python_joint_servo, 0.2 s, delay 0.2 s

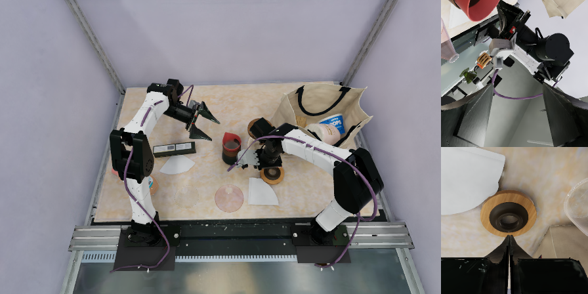R joints 37 92 66 -56 -5 -62, 246 -144 81, 4 15 -99, 99 15 6, 0. L joints -12 114 104 -78 64 -37, 317 74 240, -18 -88 -44, 50 -46 73, 65. Camera -172 16 942, 51 4 -86, 0 -100 -4
right.servo_j([0.640, 1.605, 1.147, -0.974, -0.084, -1.085])
right.gripper.move(0.000)
left.servo_j([-0.214, 1.997, 1.815, -1.359, 1.111, -0.648])
left.gripper.move(0.065)

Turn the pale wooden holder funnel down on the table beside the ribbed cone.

right.servo_j([0.637, 1.620, 1.157, -0.984, -0.075, -1.086])
right.gripper.move(0.015)
left.gripper.move(0.066)
